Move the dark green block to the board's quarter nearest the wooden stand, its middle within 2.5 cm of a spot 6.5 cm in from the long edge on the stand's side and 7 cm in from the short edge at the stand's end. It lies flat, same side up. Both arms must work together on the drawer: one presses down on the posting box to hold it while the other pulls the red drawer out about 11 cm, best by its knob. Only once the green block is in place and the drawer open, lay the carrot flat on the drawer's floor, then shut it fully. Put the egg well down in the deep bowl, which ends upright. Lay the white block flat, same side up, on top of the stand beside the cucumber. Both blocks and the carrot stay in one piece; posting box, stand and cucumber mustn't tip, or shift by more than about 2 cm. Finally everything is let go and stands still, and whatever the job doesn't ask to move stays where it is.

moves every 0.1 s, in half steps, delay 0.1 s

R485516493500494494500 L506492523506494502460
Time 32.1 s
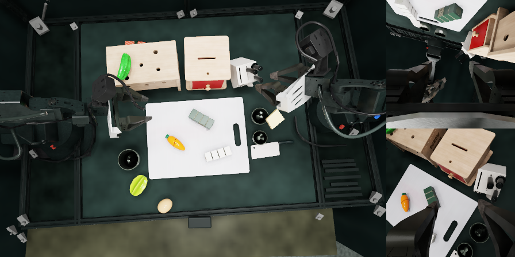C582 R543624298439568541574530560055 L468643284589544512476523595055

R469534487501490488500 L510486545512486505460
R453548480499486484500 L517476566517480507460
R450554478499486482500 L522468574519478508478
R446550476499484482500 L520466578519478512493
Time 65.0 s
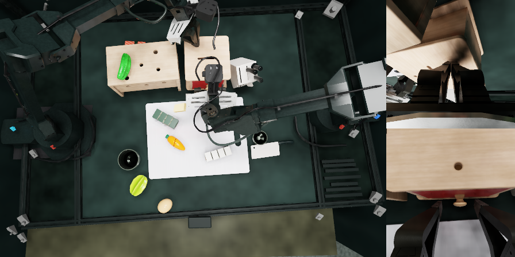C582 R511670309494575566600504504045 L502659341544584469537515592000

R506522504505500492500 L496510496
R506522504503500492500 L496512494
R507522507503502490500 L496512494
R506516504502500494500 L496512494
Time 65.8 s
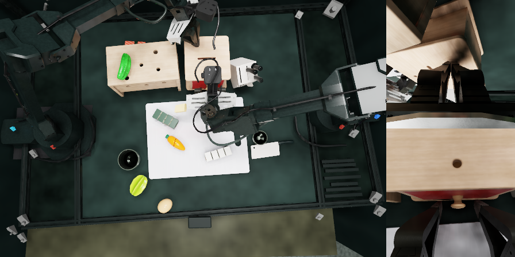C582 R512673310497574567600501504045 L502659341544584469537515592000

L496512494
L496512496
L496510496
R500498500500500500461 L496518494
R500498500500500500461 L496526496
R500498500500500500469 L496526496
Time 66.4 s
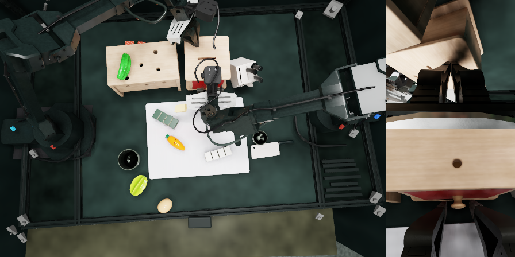C582 R512673310497574567600501504025 L502659341545584469537514592000

R500500500500500500483 L494524496
R500500500500500500483 L496524494
R500498500500500500483 L494524496
L494524496
R499498484 L494524496
R501498466 L494524496
R503500444 L494524496
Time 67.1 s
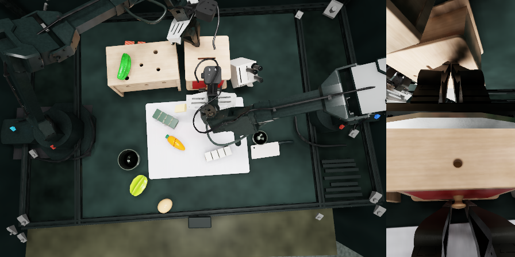C582 R512673310497574567600501504018 L503659341545583469537514592000

R504500430 L494524496500500506500
R502500424 L494524496500500506500
R502500424 L494524496
R502500448 L494524496500500506500
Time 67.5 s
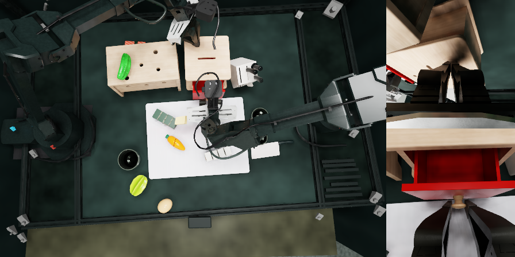C582 R512673298497574568600500504018 L503659341546583469537514592000

R502500454 L494524496500502506500
R502500456 L494524496498502506500
R502500452498502500490 L494524496498500506500
R501500460 L494522496
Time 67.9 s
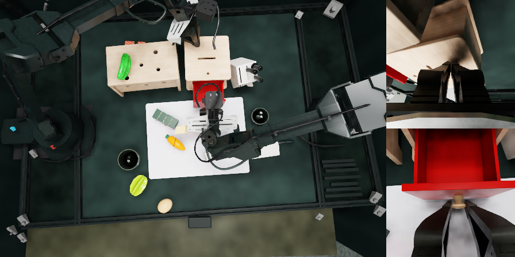C582 R513673291497574568600500504018 L503659341546583469537514592000

R499500466 L495524494498502506500
R500500472 L494524496500502506500
R500500472 L494522496500502506500
R500500472 L494522496500502506500
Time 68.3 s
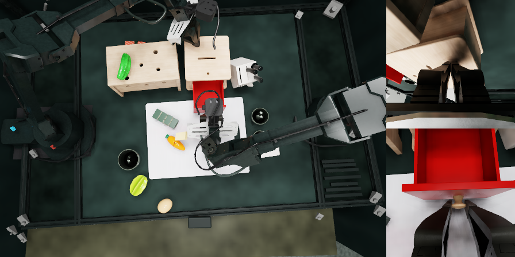C582 R513673287498574567600500504018 L503659341546583469537514592000

R500498474 L494524496498502506500
R498500474 L494522496500502506500
R500500478 L495524494498502506500
R499500482 L495524494498502506500
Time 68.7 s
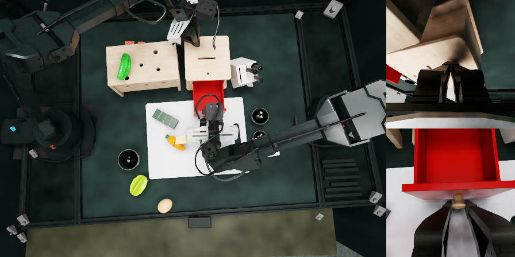C582 R513673284498574567600500504018 L503659341546583469537514592000

R497498486 L494524496498502506500
R499500490 L494524496498502506500
R499500490 L494522496500502506500
R499500488 L494522496500502506500
R499498490 L495524494498502506500
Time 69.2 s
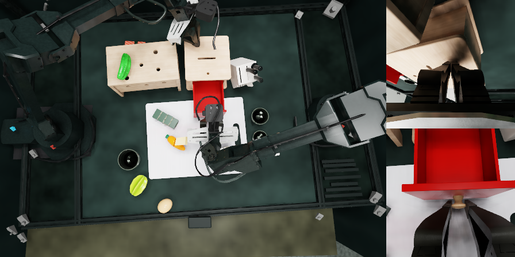C582 R513673283498574567600500504018 L503659341546583469537514592000

R498500494 L495524494498502506500
L494524496498502506500
L494524496500502506500
L494522496500502506500
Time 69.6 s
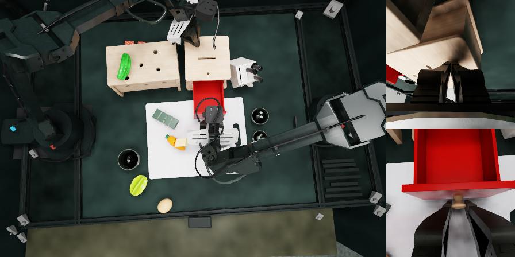C582 R513673282498574567600500503018 L503659341546583469537514592000

L494522496498502506500
L494524496500502506500
L494524496498502506500
L494522496498502506500
L494524496498502506500
L494524496498502506500
L495526494498502506500
R500500502500500498525 L494524496500502506500
R498500500500500500525 L495522494498502506500
R500500502500500498520 L494524496498502506500
L494524496498502506500
R504500502 L495522494498502506500
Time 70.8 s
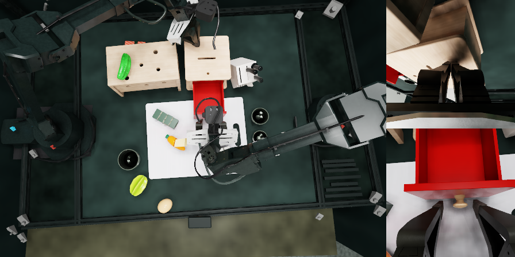C582 R512673282498574567600500503041 L503659341546583469537514592000

L494524496498502506500
L494524496498502506500
R501474490 L495522494498502506500
R500452480 L495524494498502506500
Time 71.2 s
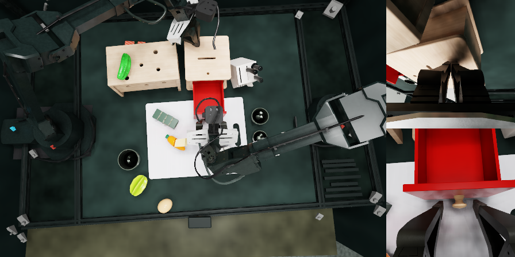C582 R513673282498574567600500503041 L503659341546583469537514592000

R484442471492486497514 L492524495500502506500
R471442462482474497514 L494524496498502506500
R459456465476468494508 L494524496498502506500
R456470468474466494500 L494524496498502506500
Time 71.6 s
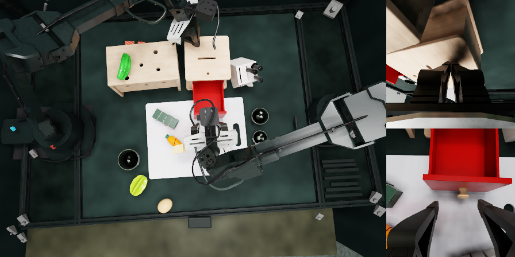C582 R510666277496578563599495513054 L503659341546583469537514592000

R454478476474466494500 L494522496500502506500
R451482482472466494500 L494524496498502506500
R451482482472466494500 L495522494
R451486482473466492500 L494522496500502506500
